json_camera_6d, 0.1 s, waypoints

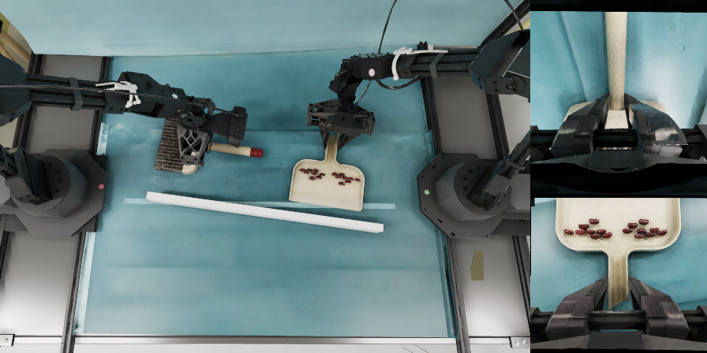R 164 -75 827, -9 74 67, -99 -15 2, 25. L -142 -77 823, 10 29 95, -14 95 -27, 18. Camera 795, 3 -25 -97
{"right": {"position": [0.164, -0.075, 0.827], "rotation": [-0.112, 0.662, -0.741, -0.989, -0.146, 0.020], "gripper": 0.025}, "left": {"position": [-0.142, -0.077, 0.823], "rotation": [0.985, 0.109, -0.137, -0.143, 0.951, -0.273], "gripper": 0.018}}

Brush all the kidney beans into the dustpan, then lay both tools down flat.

{"right": {"position": [0.163, -0.073, 0.827], "rotation": [-0.095, 0.659, -0.746, -0.991, -0.137, 0.006], "gripper": 0.000}, "left": {"position": [-0.134, -0.081, 0.820], "rotation": [0.981, 0.098, -0.165, -0.140, 0.955, -0.262], "gripper": 0.000}}
